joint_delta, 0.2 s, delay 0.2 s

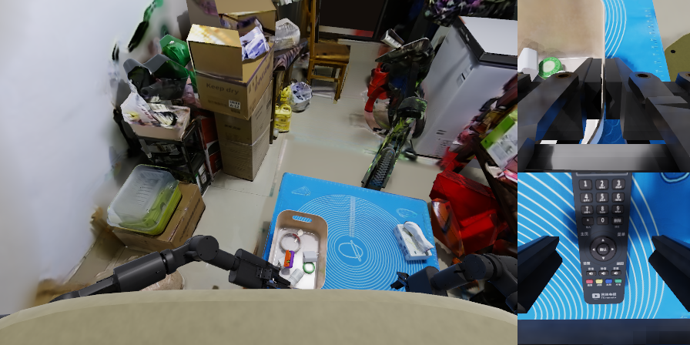R joints -100 49 83 -84 49 70 97, 324 -470 40, 1 14 -99, -99 14 1, 71. L joints -102 -100 145 -54 -58 42 84, 355 -84 113, -11 -76 -64, -97 22 -10, 3. Torso joints 62. Base. Camera 121 0 969, 64 0 -77, 0 -100 0

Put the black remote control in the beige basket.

R509521491540488476481501 L500500500500500500500497
